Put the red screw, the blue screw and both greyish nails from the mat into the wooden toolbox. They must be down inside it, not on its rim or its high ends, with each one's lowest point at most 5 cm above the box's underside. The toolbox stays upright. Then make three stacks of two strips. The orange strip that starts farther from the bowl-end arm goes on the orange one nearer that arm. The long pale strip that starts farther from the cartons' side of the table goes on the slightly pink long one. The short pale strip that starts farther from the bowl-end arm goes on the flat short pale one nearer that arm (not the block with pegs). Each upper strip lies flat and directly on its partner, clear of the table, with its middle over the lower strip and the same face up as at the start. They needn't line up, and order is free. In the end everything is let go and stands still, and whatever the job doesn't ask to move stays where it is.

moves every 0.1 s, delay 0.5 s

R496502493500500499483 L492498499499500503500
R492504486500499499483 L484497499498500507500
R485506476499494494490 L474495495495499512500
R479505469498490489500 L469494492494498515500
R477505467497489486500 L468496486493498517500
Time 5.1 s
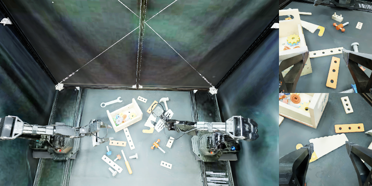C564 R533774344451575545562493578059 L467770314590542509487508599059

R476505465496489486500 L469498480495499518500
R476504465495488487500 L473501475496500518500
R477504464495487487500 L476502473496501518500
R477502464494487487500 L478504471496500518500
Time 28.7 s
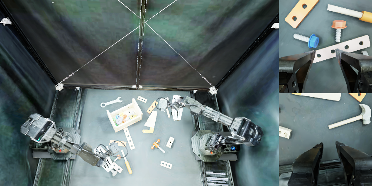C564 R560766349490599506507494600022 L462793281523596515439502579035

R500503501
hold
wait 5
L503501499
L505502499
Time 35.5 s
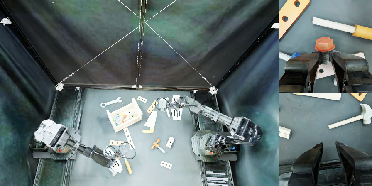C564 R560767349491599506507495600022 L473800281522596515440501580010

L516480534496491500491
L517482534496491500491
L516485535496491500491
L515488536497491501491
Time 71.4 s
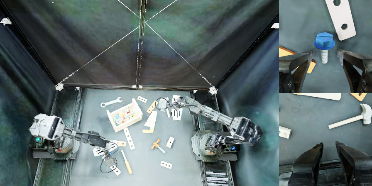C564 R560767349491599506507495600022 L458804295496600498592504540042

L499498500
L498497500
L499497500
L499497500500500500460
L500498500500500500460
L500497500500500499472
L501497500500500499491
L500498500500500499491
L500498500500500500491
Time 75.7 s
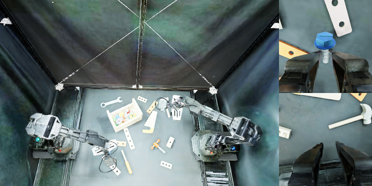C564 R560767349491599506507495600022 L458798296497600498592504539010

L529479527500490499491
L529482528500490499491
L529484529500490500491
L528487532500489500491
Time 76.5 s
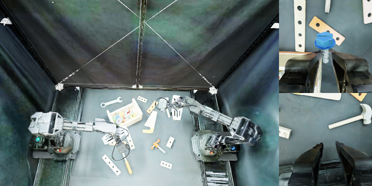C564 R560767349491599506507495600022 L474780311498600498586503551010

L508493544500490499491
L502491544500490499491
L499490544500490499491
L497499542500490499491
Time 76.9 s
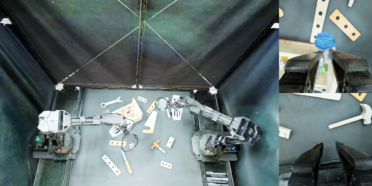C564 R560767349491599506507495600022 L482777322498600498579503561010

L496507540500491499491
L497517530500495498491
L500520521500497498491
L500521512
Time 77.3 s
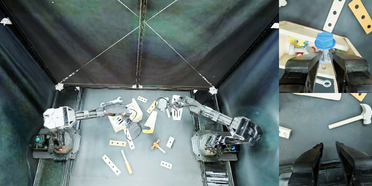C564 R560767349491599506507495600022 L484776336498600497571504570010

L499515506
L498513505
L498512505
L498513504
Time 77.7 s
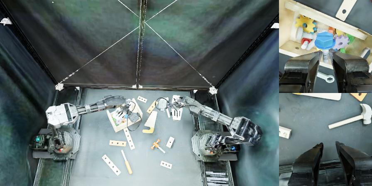C564 R560767349491599506507495600022 L482779348498600497564503576010

L499510504
L499509503
L498509503
L498509504
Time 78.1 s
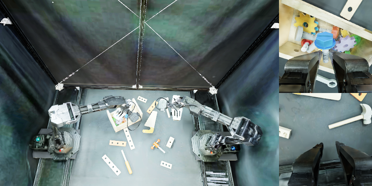C564 R560767349491599506507495600022 L482785350499600497564503577010

L498508504
L498505504
L498503503
L499501503
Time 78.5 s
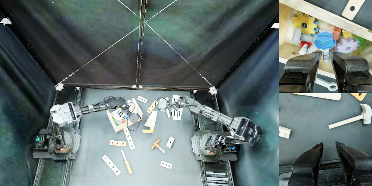C564 R560767349491599506507495600022 L482789350499600497564503577010

L499500503
L499500503
L499499503
L499499503
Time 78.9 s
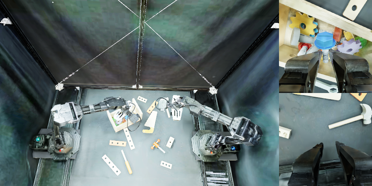C564 R560767349491599506507495600022 L482791350499600497564503577010

L499499502
hold
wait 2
L500499500500500500514
L500499500500500499510
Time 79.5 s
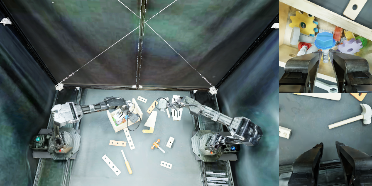C564 R560767349491599506507495600022 L482791351499600497564503577010

L500500500500500500507
hold
hold
L500498501
L501491499501502500500
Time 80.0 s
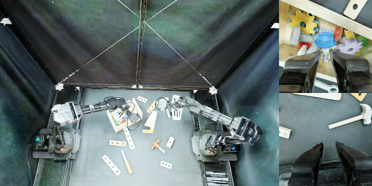C564 R560767349491599506507495600022 L482791351499600497564503577016

L502484497501505500500
L506474491501508499540
L511465486501510498540
L516467479501511498527
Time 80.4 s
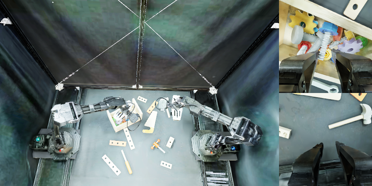C564 R560767349491599506507495600022 L482792351499600497564503577020

L519471474501511498508
L521479470501512498500
L523484468501512498500
L524491468501511498500
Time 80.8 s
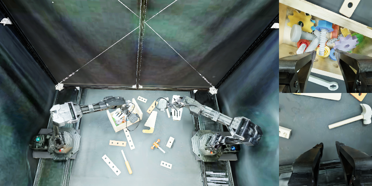C564 R560767349491599506507495600022 L481788350497600496567505574041

L523498468500511499500
L519510470500511499500
L517517473500511499500
L513523480500511499500
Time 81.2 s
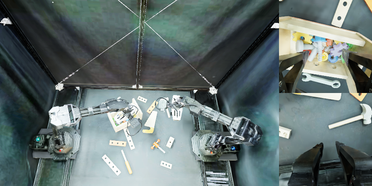C564 R560767349491599506507495600022 L487781341497600497576504565058

L508526486500509500500
L504524491500507501500
L502516494500505501500
L501513495500504501500
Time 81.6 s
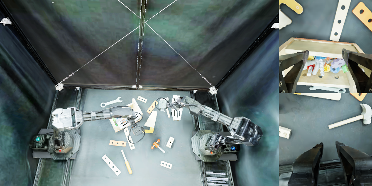C564 R560767349491599506507495600022 L494781332498600497584503554058

L500513495500504500500
L500514495500504500500
L501512495500504500500
L500511495500504501500
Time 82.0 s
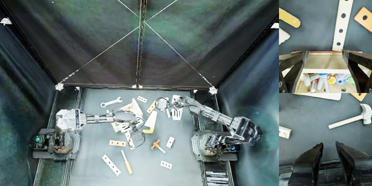C564 R560767349491599506507495600022 L496788328498600498589502546058

L500511495500504501500
L500511495500504501500
L500509495
L500506495
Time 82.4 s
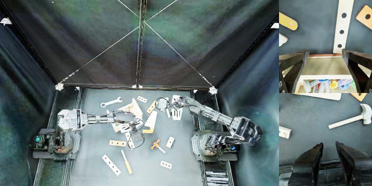C564 R560767349491599506507495600022 L496792328499600498590502543058

L500504496
L500503496
L500502496
L500502496
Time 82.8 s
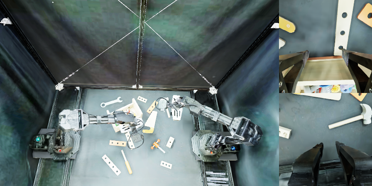C564 R560767349491599506507495600022 L497795328498600498592503540058

L500502495
L500502496
L500501498
hold
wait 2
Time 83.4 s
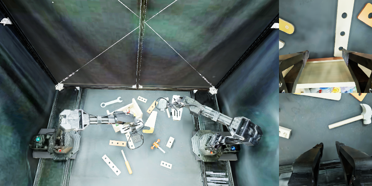C564 R560767349491599506507495600022 L497796327498600498592503539058

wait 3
L499501497
L497502494
L497502494
L497501494
L496500494
L497499495
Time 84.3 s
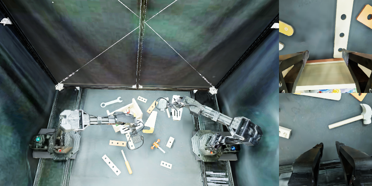C564 R560767349491599506507495600022 L497796327498600498592503539058

L497497495
L497496495
L498495495
L498495494
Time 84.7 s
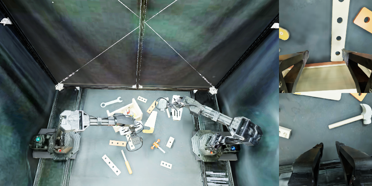C564 R560767349491599506507495600022 L495798324496600497593504537058

L498495494
L499496495
L498496495
L498496494
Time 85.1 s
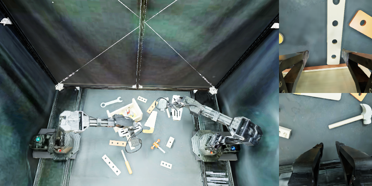C564 R560767349491599506507495600022 L494800322496600497593505537058

L498495495
L498496494
L498496495
L498497496
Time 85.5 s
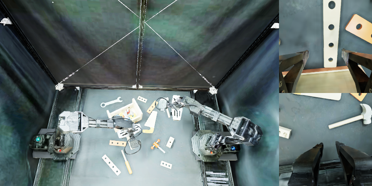C564 R560767349491599506507495600022 L493800320496600497593505537058

L499497496
L498498495
L499498496
L500500498
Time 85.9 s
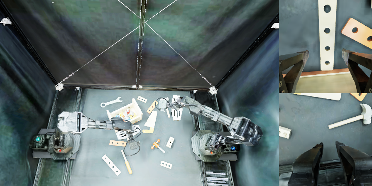C564 R560767349491599506507495600022 L491801318496600497593505537058

L501501500
L501503501
L500505501
L500504500
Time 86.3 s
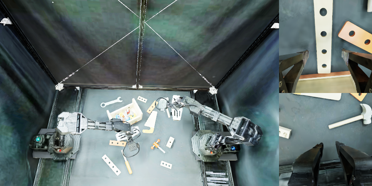C564 R560767349491599506507495600022 L490802317496600497593505537058

L499506500
L499507500
L499509500
L500500500500500500500
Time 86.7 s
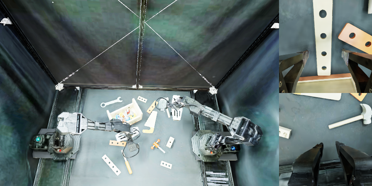C564 R560767349491599506507495600022 L491803316497600498593503537058

hold
L499500500
hold
hold
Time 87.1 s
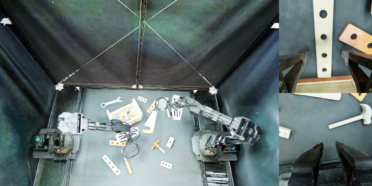C564 R560767349491599506507495600022 L491805316498600498593503537059

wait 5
L499500500500500500460
L500500500500500500460
L500500500500500500460
L500500500500500500472
L500500500500500500472
L500500500500500500472
hold
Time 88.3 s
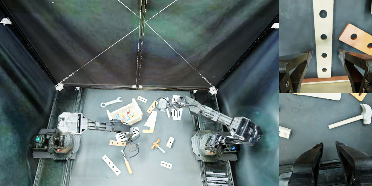C564 R560767349491599506507495600022 L491805316498600498593503537038

L500501500
L500503500
L500504500
L500500500
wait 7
L500492498
L500484497500498500490
L500472492500497499490
L502461488500496498490
L499458484500493497490
L495460480500492497490
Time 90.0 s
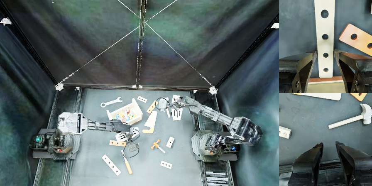C564 R560767349491599506507495600022 L491805316498600498593503537029

L489470475500491497490
L483479472500491498490
L478489470500491499490
L475496471500491499490
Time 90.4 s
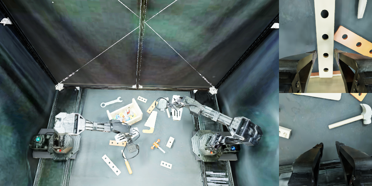C564 R560767349491599506507495600022 L489798313495600497591505541029

L475499471500491499490
L476501471500491499490
L477501470500491499490
L477500470500491498490
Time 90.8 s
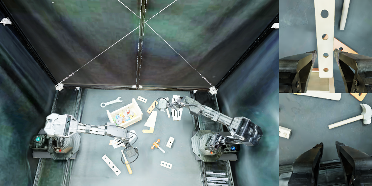C564 R560767349491599506507495600022 L485789304497600497586504551029

L478498469500491498490
L479498469500491498490
L480502469500493499490
L481505472500495499490
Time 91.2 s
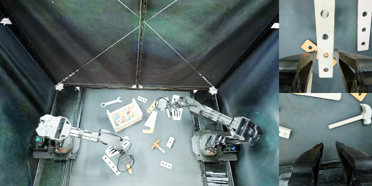C564 R560767349491599506507495600022 L476790293497600497580504560029

L487505481
L493509489
L497513494
L498516496
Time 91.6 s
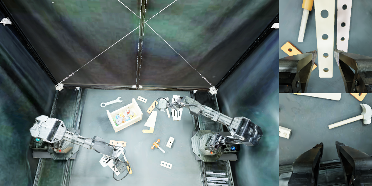C564 R560767349491599506507495600022 L468790282498600497572503569029

L497516497
L497512497
L498511499
L498511501
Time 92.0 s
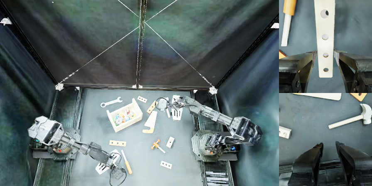C564 R560767349491599506507495600022 L464792275499600497571503571029

L499511501
L499511501
L499511501
L499508502
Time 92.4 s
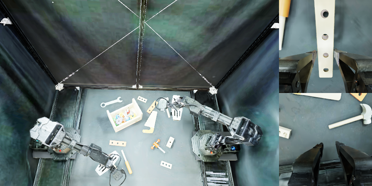C564 R560767349491599506507495600022 L464796273500600497570502571029

L499505501
L499503501
L499503501
L499503501
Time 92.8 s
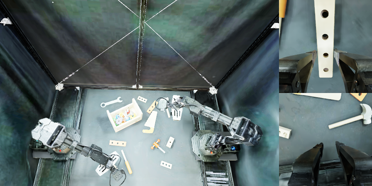C564 R560767349491599506507495600022 L464799273500600497570502571029

L499502501
L499502501
L499502501
L499502501
L499502501
L499502501
L499502501
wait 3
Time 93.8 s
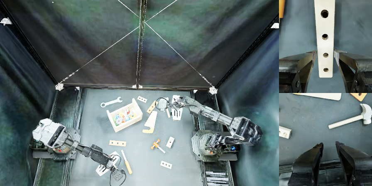C564 R560767349491599506507495600022 L464801273500600497570502571029

hold
R493502496500501501537 L500503500
R486503493499501501537 L500507500
R474506487499500502523 L500506501500500500514
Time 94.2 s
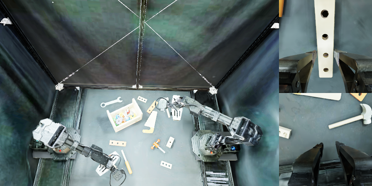C564 R560767349491599506507495600022 L463801274499600497570502571029

R466507484499499503505 L500503501500500500514
R461507483500499503500 L499492500500500500512
R461506484500499503500 L499483499
R461506484500499504500 L495471495498500498500
R462506484500499504500 L495462490497500495500
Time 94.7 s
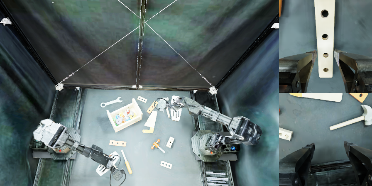C564 R558768348490599506509495600055 L463803274499600497570502571030

R461506484500500504500 L490461485496500494500
R461506483500499503500 L484465482496500495500
R461506484500499503500 L479471479496501495500
R461506484500499504500 L476475476496501496500
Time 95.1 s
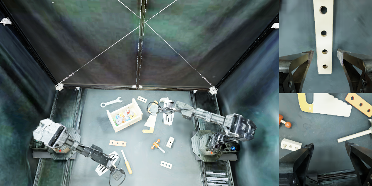C564 R546771342488599504508497600058 L462801274498600498570503571042

R461506484500500504500 L474478476496501496500
R460505483500500504500 L473479476496500496500
R461505482500499504500 L483486485497500497500
R461505482500499504500 L493493494
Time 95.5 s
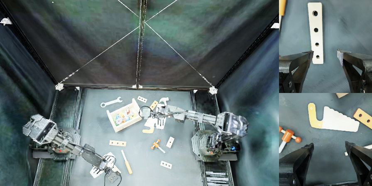C564 R534774336485599503508498600058 L458789269504600494570501571042

R461504483500499504500 L499498500
R461504483500499504500 L501498501
R461504483500499505500 L501498501
R461503483500500505500 L501498501
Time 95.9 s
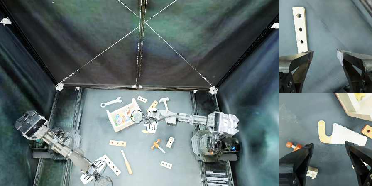C564 R521778330482598503508499600058 L449782260509599490570501571042

R460503481500500505500 L502498500
R460502482500500505500 L502497500
R461502482500499504500 L502498500
R461501481500499504500 L502498500
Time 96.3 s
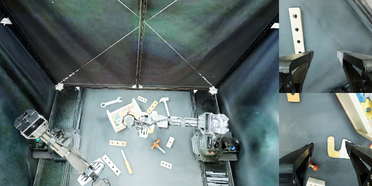C564 R509781325479598502508500600058 L448781259509599490571501571042

R462502482500499504500 L502498500
R462502481499499505500 L502498500
R462504481499500505500 L502498500
R464504482500500504500 L502498500
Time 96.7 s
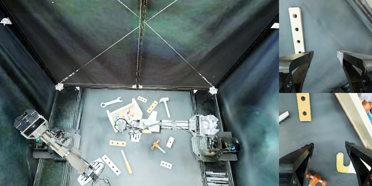C564 R497785319476597501508501600058 L448781259509599490571501571042

R475499486500499503500 L502498500
R481502489 L502498500
R483504492 L502498500
R484505493 L501498500
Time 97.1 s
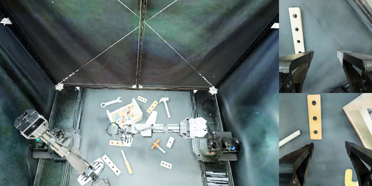C564 R484789313473596500507502600058 L448781260509599490571501571042

R487501493501500503500
R490499494500500503500
R493499495500500503500
R494498497500500503500
